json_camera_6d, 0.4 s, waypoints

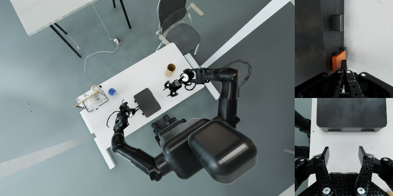R 165 -47 1006, -42 39 82, -54 -84 12, 59. L -95 106 1132, 38 -17 91, -73 54 41, 0. Camera 1180, -1 -15 -99
{"right": {"position": [0.165, -0.047, 1.006], "rotation": [-0.734, 0.392, -0.555, -0.537, -0.835, 0.120], "gripper": 0.059}, "left": {"position": [-0.095, 0.106, 1.132], "rotation": [0.562, 0.823, -0.082, -0.735, 0.542, 0.407], "gripper": 0.000}}

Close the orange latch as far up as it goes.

{"right": {"position": [0.172, -0.052, 1.004], "rotation": [-0.735, 0.392, -0.553, -0.536, -0.836, 0.119], "gripper": 0.060}, "left": {"position": [-0.092, 0.102, 1.131], "rotation": [0.563, 0.823, -0.080, -0.734, 0.542, 0.409], "gripper": 0.000}}
